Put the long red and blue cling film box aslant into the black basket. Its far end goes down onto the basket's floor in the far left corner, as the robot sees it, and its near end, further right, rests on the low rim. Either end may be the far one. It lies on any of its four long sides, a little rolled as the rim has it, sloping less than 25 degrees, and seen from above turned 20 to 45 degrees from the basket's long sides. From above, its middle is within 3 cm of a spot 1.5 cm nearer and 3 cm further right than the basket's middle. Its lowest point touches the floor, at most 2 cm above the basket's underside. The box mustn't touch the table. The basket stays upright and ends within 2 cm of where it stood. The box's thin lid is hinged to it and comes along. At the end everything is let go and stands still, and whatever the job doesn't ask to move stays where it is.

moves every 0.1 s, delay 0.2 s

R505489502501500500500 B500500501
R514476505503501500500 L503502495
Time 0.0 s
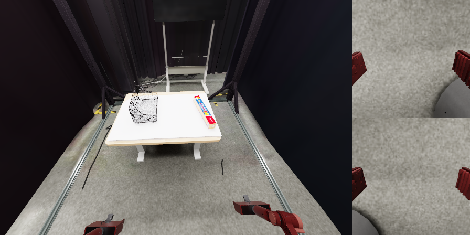C545 R604742291500594533600499503092e610640180 L402746267501595531600499501092e399633162 E500544

R521462508505501500500 L504502495
R527452509505501499500 L502502496
R530446510506501499500 L501501498
R530443511507501500500 L501501499
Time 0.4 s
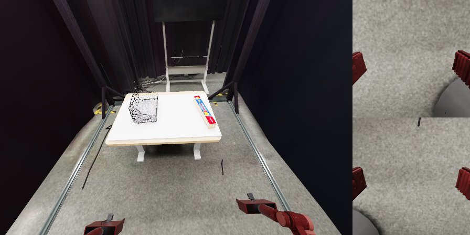C545 R608731293500593538600499502092e614638176 L402746268501595532600498501092e399633162 E500544

R530443511507501500500
R530443511506501500500
R530442511506501499500
R529442511507500499500
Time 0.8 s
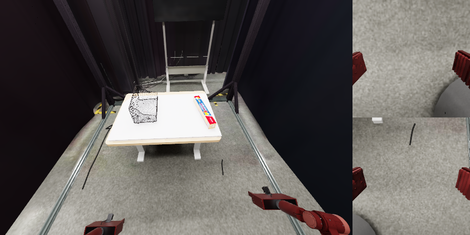C545 R620706298500588547600500501092e623633171 L402746268501595531600498501092e399633162 E500544

R529443511507500500500
R529442511506501500500
R529442511506501499500
R529442511507501499500
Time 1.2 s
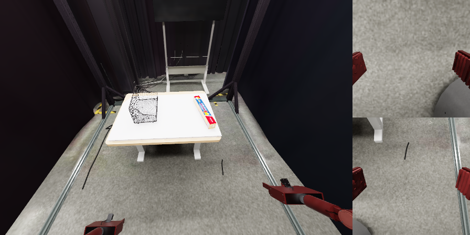C545 R632682303500583555600500500092e633629170 L402746268501595531600498501092e399633162 E500544

R528442511507501500500
R528442511507501500500
R526446511506501500500
R523450510505500500500
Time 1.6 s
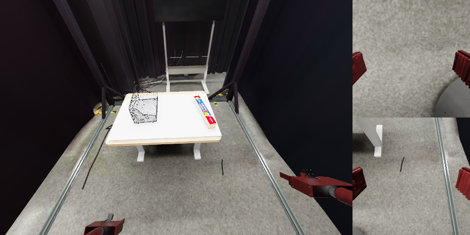C545 R644657308501578563600500498092e642625172 L402746268501595531600498501092e399633162 E500544

R517463507504500499500
R512475505503501499500
R506487503
R502495501e506495499
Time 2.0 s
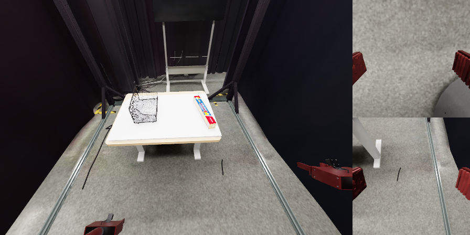C545 R653640311502573568600500497092e649622176 L402746268501595531600498501092e399633162 E500544

Re505495497
hold
hold
R501498501
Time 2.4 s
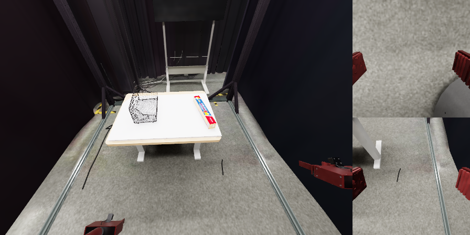C545 R654638311503573568600500497092e650621176 L402746268501595531600498501092e399633162 E500544

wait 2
B504502502
B509504504
B513506505
B516508506
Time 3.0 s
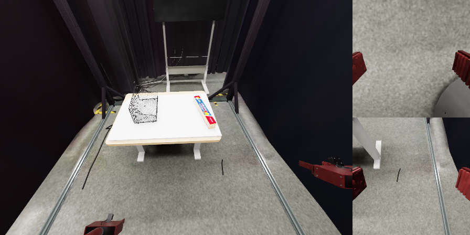C545 R654638311503573569600499497092e651620177 L402746268501595531600498501092e399633162 E500544

B517509507
B518509507
B518509507
B518509507
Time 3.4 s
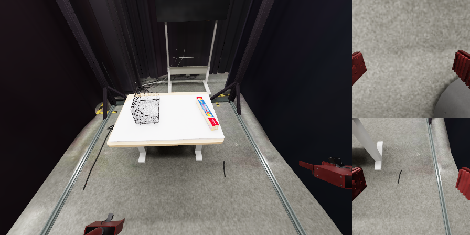C545 R654638311503573569600499497092e651620176 L402746268501595531600498501092e399633162 E500544

B518509507
B518509507
B518509507
B518509507
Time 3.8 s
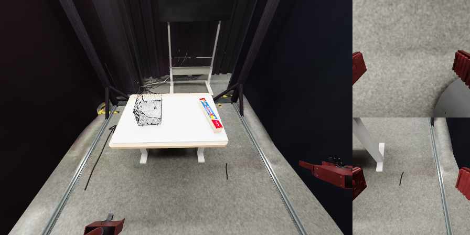C545 R654638311503573569600499497092e651620176 L402746268501595531600498501092e399633162 E500544

B518509507
B518508507
B518508507
B517508507
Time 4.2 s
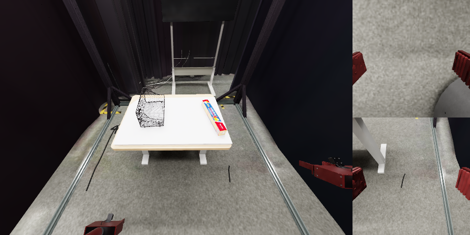C545 R654638311503573569600499497092e651620176 L402746268501595531600498501092e399633162 E500544

B517509506
B517509507
B518509507
B518509507
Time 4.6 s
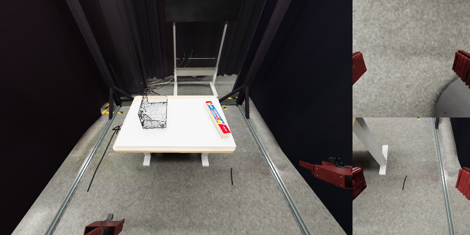C545 R654638311503573569600499497092e651620177 L402746268501595531600498501092e399633162 E500544

B518509507
B518509507
B518509507
B518509507
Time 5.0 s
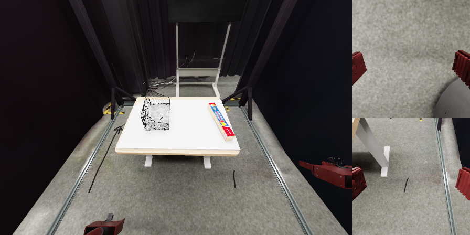C545 R654638311503573569600499497092e651620176 L402746268501595531600498501092e399633162 E500544

B518509507
B518508507
B518508506
B518508507
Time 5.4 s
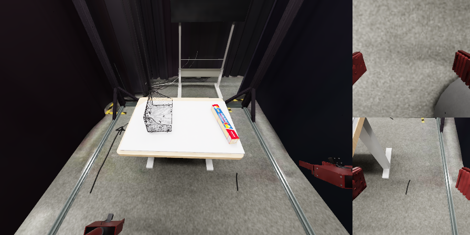C545 R654638311503573569600499497092e651620176 L402746268501595531600498501092e399633162 E500544

B518509507
B518509507
B517509507
B517509507
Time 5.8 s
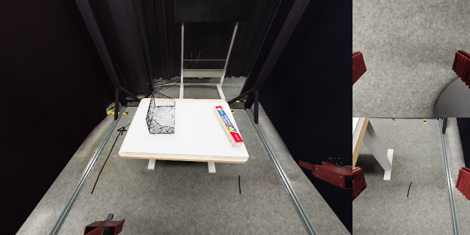C545 R654638311503573569600499497092e651620176 L402746268501595531600498501092e399633162 E500544

B517509507
B518509507
B518508507
B518508507
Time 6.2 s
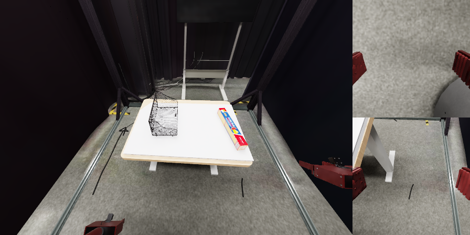C545 R654638311503573569600499497092e651620177 L402746268501595531600498501092e399633162 E500544

B518508507
B518509507
B518509507
B518509507
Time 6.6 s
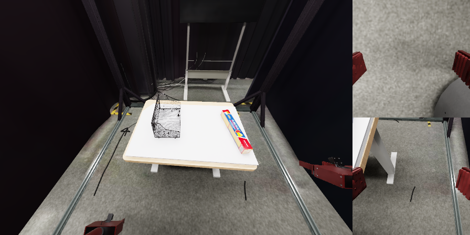C545 R654638311503573569600499497092e651620176 L402746268501595531600499501092e399633162 E500544

B518509507
B518509506
B518509506
B518508507
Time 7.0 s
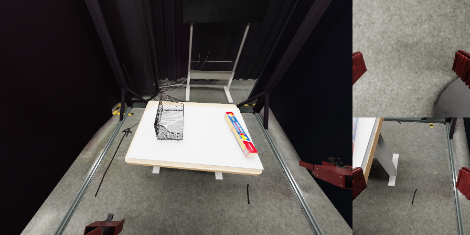C545 R654638311503573569600499497092e651620176 L402746268501595531600498501092e399633162 E500544

B518508507
B518508507
B518509507
B518509507
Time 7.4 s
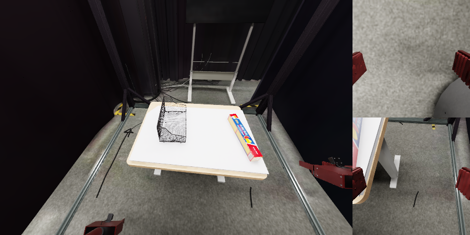C545 R654638311503573569600499497092e651620176 L402746268501595531600498501092e399633162 E500544

B518509507
B518509507
B518509507
B518509507
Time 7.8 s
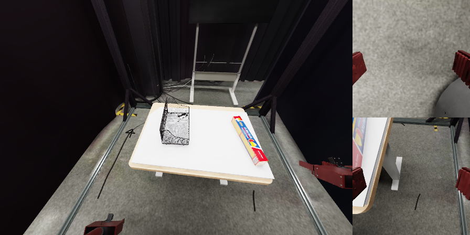C545 R654638311503573569600499497092e651620176 L402746268501595531600498501092e399633162 E500544

B517508507
B517508507
B517508507
B518509507
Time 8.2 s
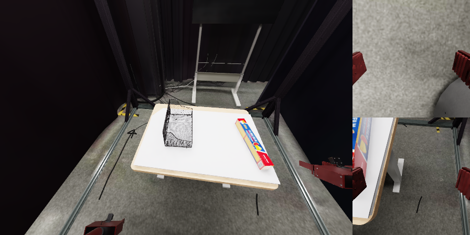C545 R654638311503573569600499497092e651620177 L402746268501595531600498501092e399633162 E500544

B518509507
B518509506
B518509507
B518508507
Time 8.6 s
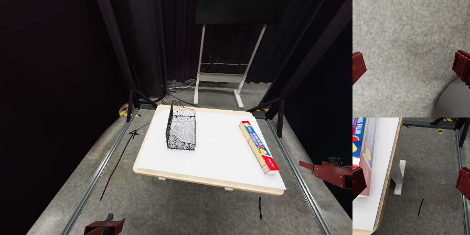C545 R654638311503573569600499497092e651620176 L402746268501595531600498501092e399633162 E500544

B518508507
B518508507
B518509507
B518509507
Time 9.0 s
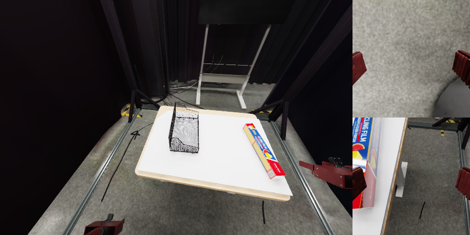C545 R654638311503573569600499497092e651620176 L402746268501595531600498501092e399633162 E500544

B518509507
B518509507
B518508507
B518508506
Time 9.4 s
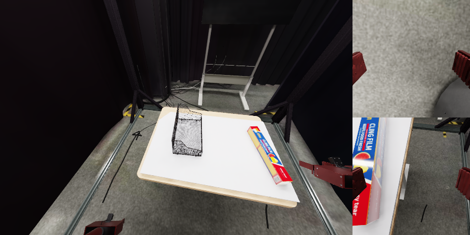C545 R654638311503573569600499497092e651620176 L402746268501595531600498501092e399633162 E500544

B518508507
B518509507
B518509507
B518509507
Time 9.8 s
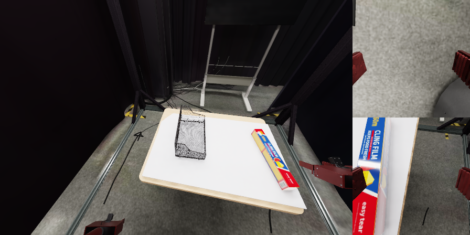C545 R654638311503573569600499497092e651620176 L402746268501595531600499501092e399633162 E500544

B518508507
B518508507
B518508507
B518509507
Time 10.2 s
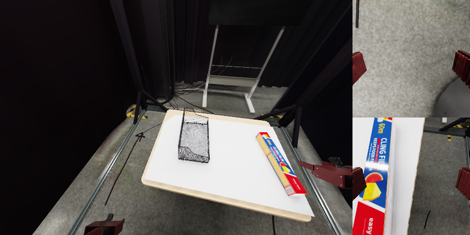C545 R654638311503573569600499497092e651620176 L402746268501595531600498501092e399633162 E500544

B518509507
B518509507
B518509507
B518508507
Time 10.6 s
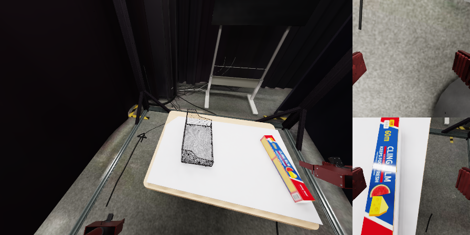C545 R654638311503573569600499497092e651620176 L402746268501595531600498501092e399633162 E500544

B518508507
B518508507
B513506505
B509504503
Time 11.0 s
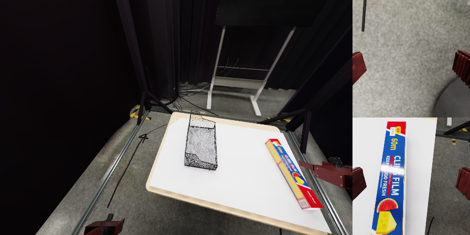C545 R654638311503573569600499497092e651620176 L402746268501595531600498501092e399633162 E500544

B505502501
hold
hold
hold
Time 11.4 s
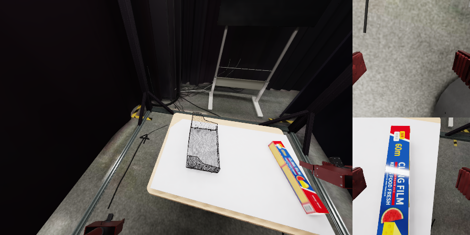C545 R654638311503573569600499497092e650621176 L402746268501595531600498501092e399633162 E500544

hold
R493511498
R486522497
R484531497
R485535499501500501500
R490535501
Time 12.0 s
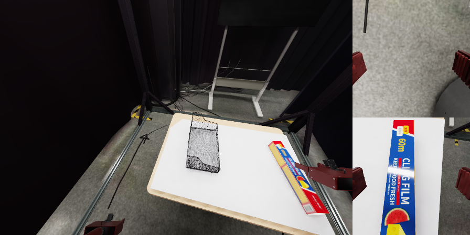C545 R651643311503572569600500497092e647622174 L402746268501595531600498501092e399633162 E500544

R495533503
R498527504
R499522504
R500511502500500500460
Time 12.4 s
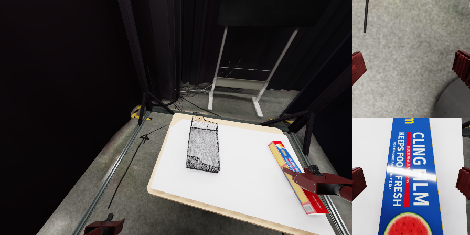C545 R647657312502572570600500497092e640625171 L402746268501595531600498501092e399633162 E500544

R500502500500500500460
R500500500500500500460
R500500500500500500460
R500500500500500500460
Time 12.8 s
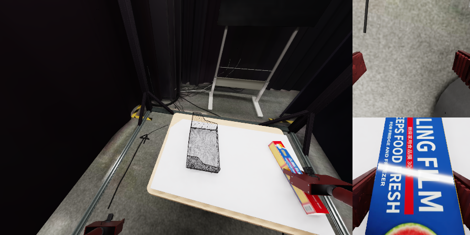C545 R647662312502572569600500497054e639626170 L402746268501595531600498501092e399633162 E500544

R500500500500500500460
R500500500500500500460
hold
hold
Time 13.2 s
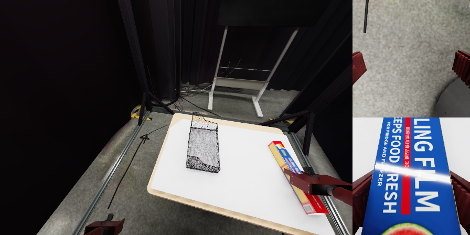C545 R647662312502572569600500497052e639626170 L402746268501595531600498501092e399633162 E500544

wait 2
R498488501
R497475501
R490459504500499500490
R484448507500498500490
R470452514501495499490
R457460518501494499490
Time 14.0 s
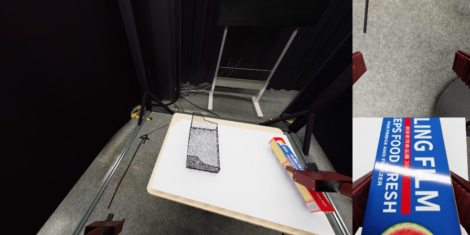C545 R643650313501573568600501498052e642626176 L402746268501595531600498501092e399633162 E500544

R447475521500492500490
R443487524501489500490
R441493524501490500490
R440496524500491500490
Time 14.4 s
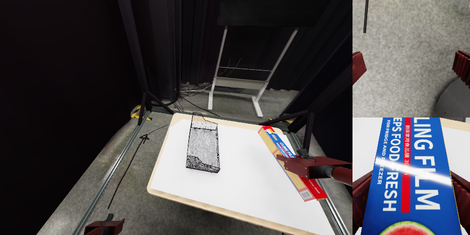C545 R623636320493573568600501509052e646629194 L402746268501595531600498501092e399633162 E500544

R439496524501491500490e483511547
R440496524501491500490
R440497523500491500490
R439497524500491500490
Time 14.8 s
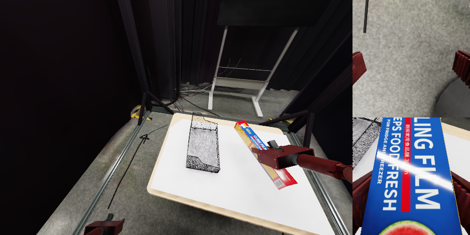C545 R597635330484573567597500523052e639634213 L402746268501595531600498502092e399633162 E500544

R443497522501492500490
R449496520501493500490
R463497514500494500490e467505521
R475498509500496501490e470506511
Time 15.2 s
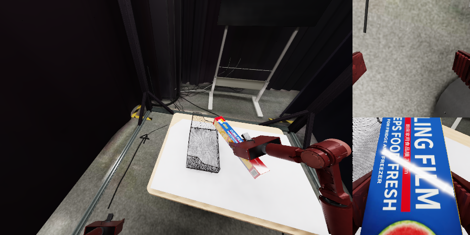C545 R572634339476573564594500535052e627637230 L402746268501595531600499502092e399633162 E500544

R487500504
R497499501
hold
hold
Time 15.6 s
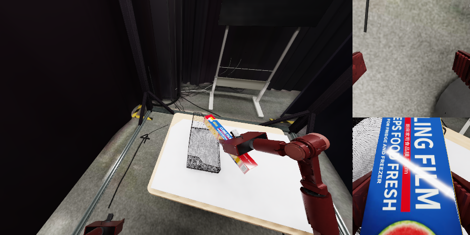C545 R563634342472573563592501539052e618638236 L402746268501595531600499502092e399633162 E500544

hold
R492505501500500495490
R484510501499500491490
R477512501498499488490
R472514502497499486490e459501516
R477516503498499488490e457504506
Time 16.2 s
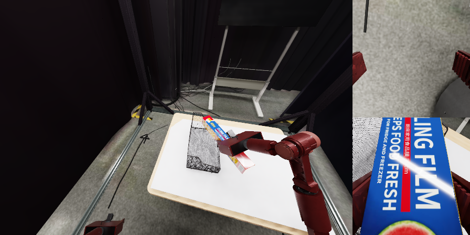C545 R559636343480576562591492540052e614638239 L402746268501595531600499502092e399633162 E500544

R482519502498499491490
R492520502498500493490
R497519502499500495490e482505490
R499515501e479507485
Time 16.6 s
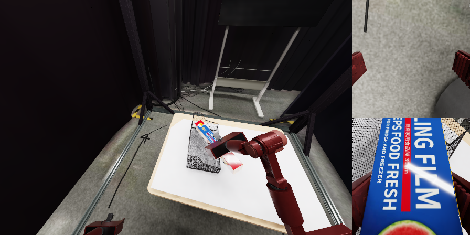C545 R550644343492580559588478541052e602639242 L402746268501595531600499502092e399633162 E500544

R498512499
R499506500
R500502499e495501497
Re495501498
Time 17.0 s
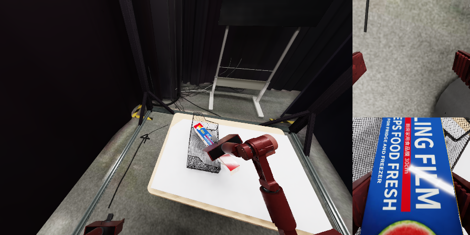C545 R550650344495581559587475542052e597640238 L402746268501595531600499502092e399633162 E500544

hold
hold
hold
R500501500500500500540
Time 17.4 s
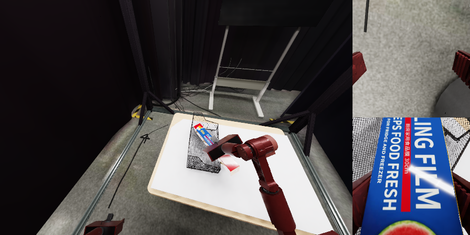C545 R550650344495581559587475542052e596641238 L402746268501595531600499502092e399633162 E500544

R500501500500500500540
R500501500500500500528
hold
hold
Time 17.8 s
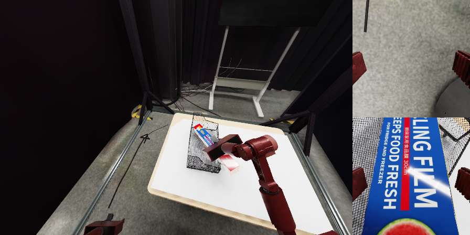C545 R550650344495580559588475542091e596641238 L402746268501595531600499502092e399633162 E500544

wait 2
R500490499
R500480497
R504467495e481496510
R508458494e476493513
R515460492
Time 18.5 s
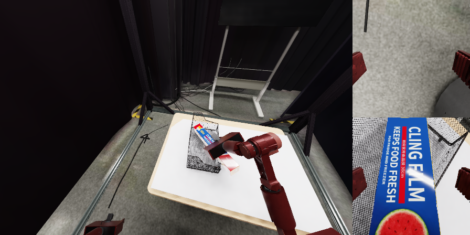C545 R550643343495580560587475542091e595640240 L402746268501595531600499502092e399633162 E500544

R524463492
R523473494e493495510
R518482495e488497504
R508492496
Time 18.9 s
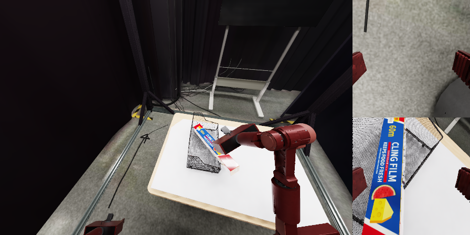C545 R558626341495580560587475541091e590637246 L402746268501595531600499502092e399633162 E500544

R502499500
hold
hold
hold
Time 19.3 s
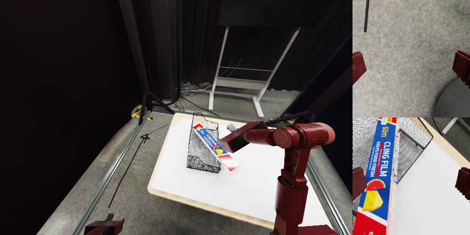C545 R562623340494580560588475541091e588636247 L402746268501595531600499502092e399633162 E500544

hold
hold
hold
hold
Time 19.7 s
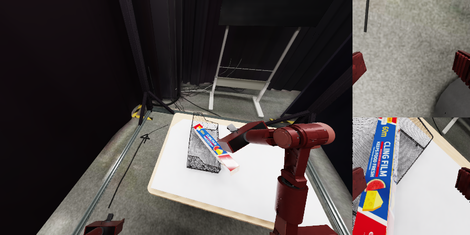C545 R562623340494580560588475541091e588636247 L402746268501595531600499502092e399633162 E500544

hold
hold
hold
hold
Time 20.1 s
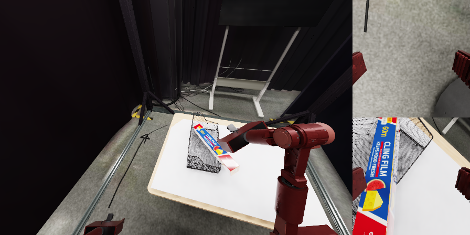C545 R562623340494580560588475541091e588636247 L402746268501595531600499502092e399633162 E500544

hold
hold
hold
hold
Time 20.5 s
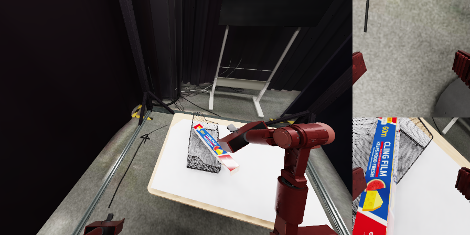C545 R562623340494580560588475541091e588636247 L402746268501595531600499502092e399633162 E500544

done
